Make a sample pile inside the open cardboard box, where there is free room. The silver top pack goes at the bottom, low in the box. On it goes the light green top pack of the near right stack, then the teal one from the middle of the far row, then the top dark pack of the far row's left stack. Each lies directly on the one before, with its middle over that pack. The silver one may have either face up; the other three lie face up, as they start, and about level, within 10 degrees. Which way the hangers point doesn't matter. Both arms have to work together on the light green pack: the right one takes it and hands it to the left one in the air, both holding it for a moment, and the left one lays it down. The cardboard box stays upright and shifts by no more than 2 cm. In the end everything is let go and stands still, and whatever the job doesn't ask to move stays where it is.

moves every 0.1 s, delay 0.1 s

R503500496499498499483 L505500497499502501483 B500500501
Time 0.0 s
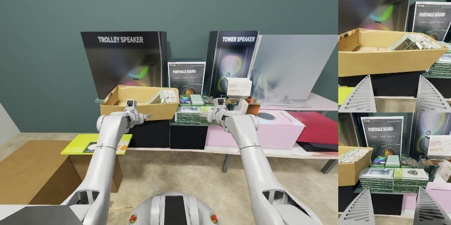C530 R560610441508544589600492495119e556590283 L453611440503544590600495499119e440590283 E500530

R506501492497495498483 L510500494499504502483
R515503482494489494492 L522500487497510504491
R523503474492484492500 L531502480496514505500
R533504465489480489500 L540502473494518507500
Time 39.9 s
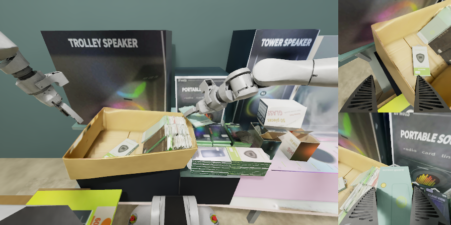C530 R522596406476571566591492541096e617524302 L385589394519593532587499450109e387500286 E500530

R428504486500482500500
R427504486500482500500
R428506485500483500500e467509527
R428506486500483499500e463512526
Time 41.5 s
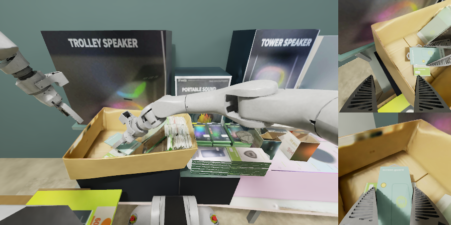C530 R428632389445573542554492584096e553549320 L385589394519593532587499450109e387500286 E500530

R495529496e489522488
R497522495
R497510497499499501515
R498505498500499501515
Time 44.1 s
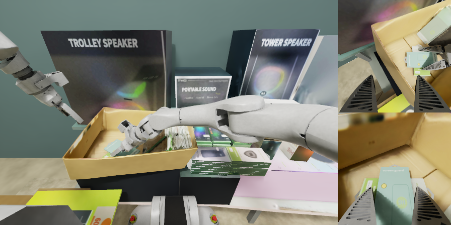C530 R427641388445572542553492584109e549555317 L385589394519593532587499450109e387500286 E500530

hold
R499493500
R499487500
R506470502500500500494
R512458503499501500494
R531453506500503500494
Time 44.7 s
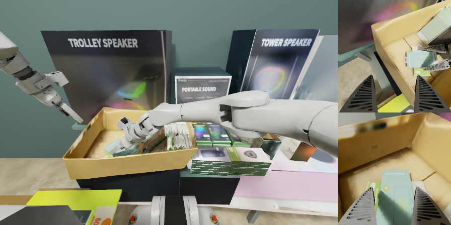C530 R428631388445572541553493584103e555551319 L385589394519593532587499450109e387500286 E500530

R546455507501505500500
R559456509501506500500e557487504
R563456510500506500500e555489499
R568465508499508499500
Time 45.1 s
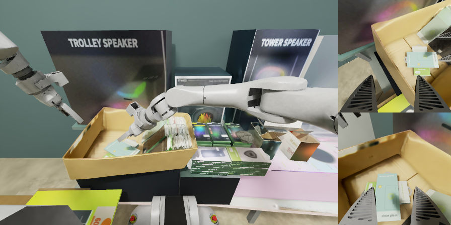C530 R447613390447571546559493580101e573544322 L385589394519593532587499450109e387500286 E500530

R569467507500509499500
R571470508500510500500
R574475508500512500500
R576484507500515499500e546503476
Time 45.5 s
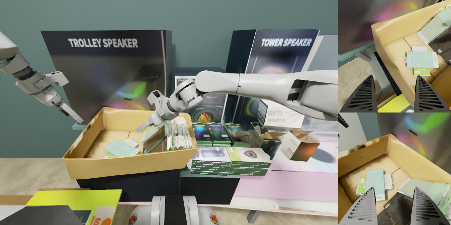C530 R473602393453571552570493571101e593541317 L385589394519593532587499450109e387500286 E500530

R575490506500516499500e542508473
R576504500499516499500
R576503501499517499500
R575499503499518500500
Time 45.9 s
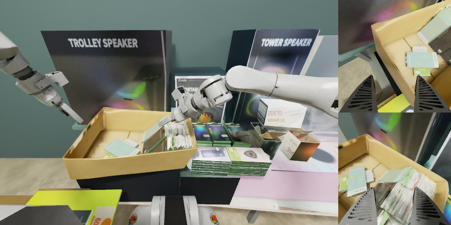C530 R502599396467572562584492554101e609542306 L385589394519593532587499450109e387500286 E500530

R575497504500517501500
R574498504500517500500
R575498504500518500500e525499467
R565499504500516500500
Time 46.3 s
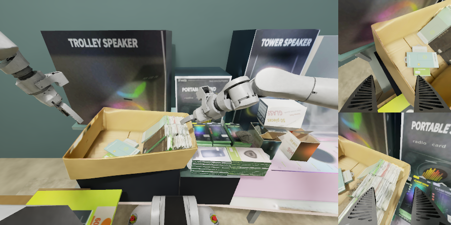C530 R530597400483571568594492532101e620541294 L385589394519593532587499450109e387500286 E500530

R558507501499515500500
R538515504499513500500
R524524507499512501500
R504541509499511501500
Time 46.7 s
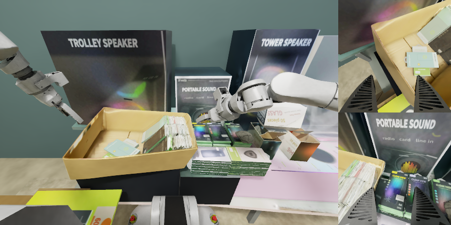C530 R547603402495572570599492514101e623544289 L385589394519593532587499450109e387500286 E500530

R493550512500511500500
R484549508499507500500
R484542505499503501500
R489528503
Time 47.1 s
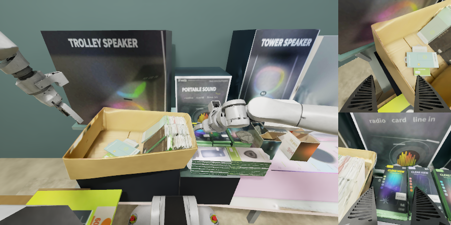C530 R545621407503571570600492504101e618552292 L385589394519593532587499450109e387500286 E500530

R493519500
R496509500
R498503500
hold
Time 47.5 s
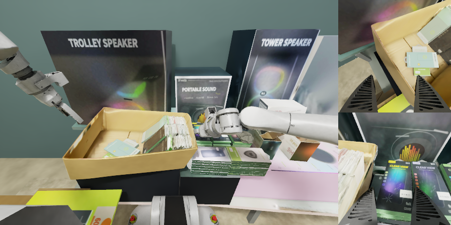C530 R543625407503572570600493504101e615555293 L385589394519593532587499450109e387500286 E500530

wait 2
R501506501
R500512502
R500514500
R499512499
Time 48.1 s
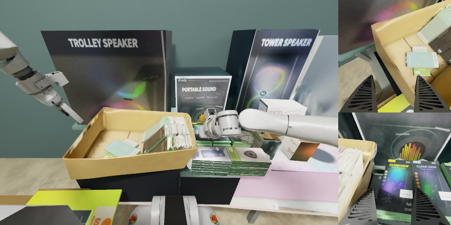C530 R543629408503572570600493503101e615556293 L385589394519593532587499450109e387500286 E500530

R500507499
R500503500
hold
hold
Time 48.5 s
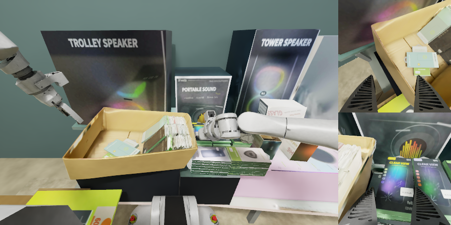C530 R543630408503572570600493503101e615557293 L385589394519593532587499450109e387500286 E500530

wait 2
R500500500500500500494
R500500500500500500494
R500500499500500500488
R499500499500500500488
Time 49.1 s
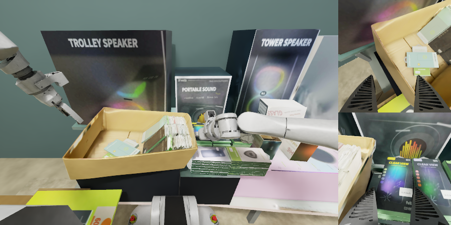C530 R543630408503572570600493503095e615557293 L385589394519593532587499450109e387500286 E500530

R500500499500500500494
R500500500500501500494
R500500500500501500494
R500501500500500500504
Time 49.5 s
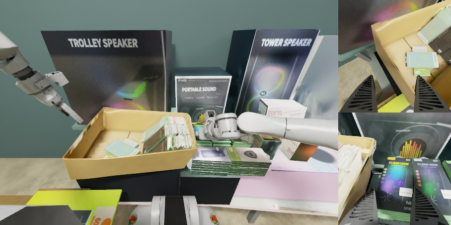C530 R542630408503572570600493503095e614557293 L385589394519593532587499450109e387500286 E500530

hold
hold
R502494499
R502487499
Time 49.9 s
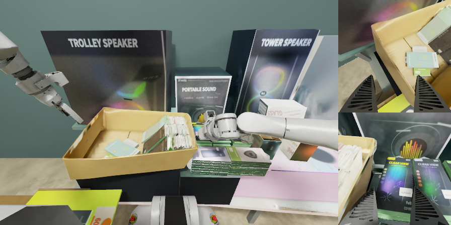C530 R543630408503572570600493503095e615557292 L385589394519593532587499450109e387500286 E500530

R509479497
R517474495
R518479495
R513485496
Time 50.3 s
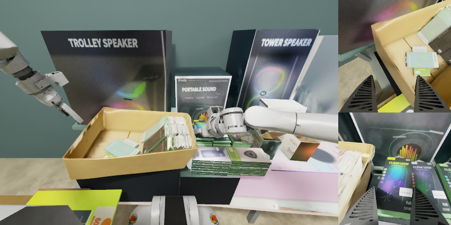C530 R546623406503572570600493503095e618554291 L385589394519593532587499450109e387500286 E500530

R506492498
R502496500
R499498500
R499498500
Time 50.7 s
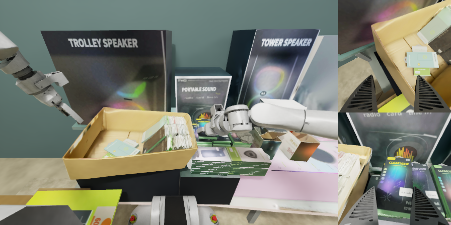C530 R549621405503572570600492503095e620552289 L385589394519593532587499450109e387500286 E500530

R499498500
R499498500
R499498500
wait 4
R500493498500499500500
R499487497500498500500
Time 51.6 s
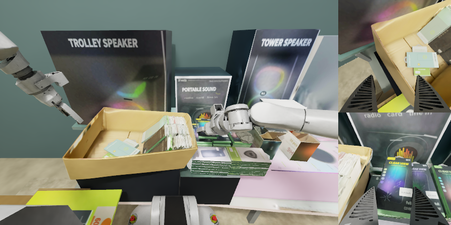C530 R548620405503572570600493504095e621550289 L385589394519593532587499450109e387500286 E500530

R499471494500495500500
R497459490500492500500
R492451490501488499500
R486452489501486499500
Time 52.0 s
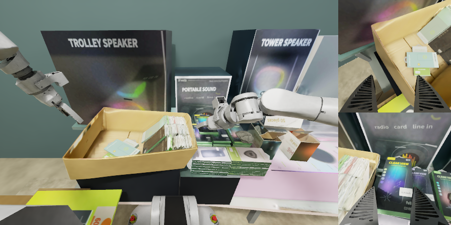C530 R546606401495572569599493515095e623545288 L385589394519593532587499450109e387500286 E500530

R470465491501484499500
R457479494501483500500
R442492495500480500500
R435497497501479500500
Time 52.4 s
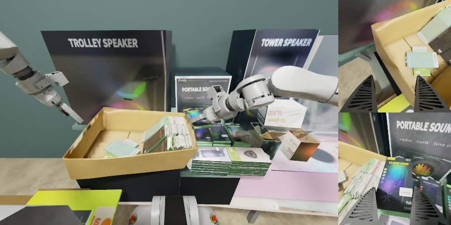C530 R529596396478572566592493539095e622540292 L385589394519593532587499450109e387500286 E500530

R430500496501478500500
R429503495500478499500
R429503495500478499500e464510534
R428503495500478500500e461510533
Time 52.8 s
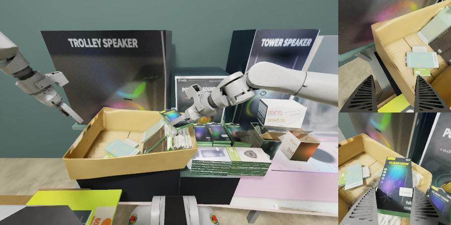C530 R502595393459571557576492565095e611542304 L385589394519593532587499450109e387500286 E500530

R428513491499480500500
R429518491499482500500
R430522492500485500500
R431526493500487500500
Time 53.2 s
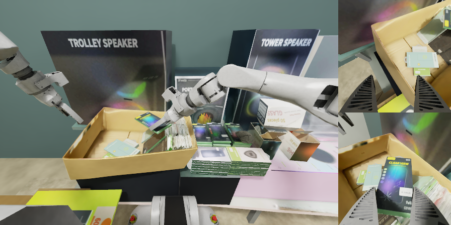C530 R476602389447572544557492582095e595546314 L385589394519593532587499450109e387500286 E500530

R431532492500490500500e448522513
R433537492500493501500e446526507
R436544486499494501500
R438543487499494500500
